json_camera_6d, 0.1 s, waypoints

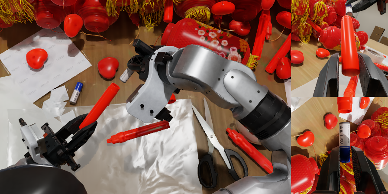R -17 -54 625, -53 -11 84, -73 -45 -52, 13. L -107 46 665, 75 -66 6, 57 60 -56, 20. Camera 751, -1 -32 -95
{"right": {"position": [-0.017, -0.054, 0.625], "rotation": [-0.431, 0.888, -0.161, -0.729, -0.448, -0.517], "gripper": 0.013}, "left": {"position": [-0.107, 0.046, 0.665], "rotation": [-0.334, -0.455, -0.826, 0.568, 0.602, -0.561], "gripper": 0.020}}

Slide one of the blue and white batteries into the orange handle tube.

{"right": {"position": [-0.017, -0.055, 0.626], "rotation": [-0.438, 0.883, -0.170, -0.728, -0.460, -0.509], "gripper": 0.000}, "left": {"position": [-0.107, 0.046, 0.664], "rotation": [-0.328, -0.452, -0.829, 0.567, 0.608, -0.556], "gripper": 0.001}}
